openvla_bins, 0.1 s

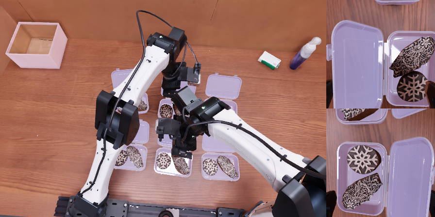R 42 113 692, -35 46 81, 7 -85 52, 90. L 59 -81 781, 31 41 86, -15 91 -39, 90. Camera 803, 1 -41 -91

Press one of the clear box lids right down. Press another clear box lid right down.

126 137 122 129 127 128 255 126 137 121 121 128 131 255
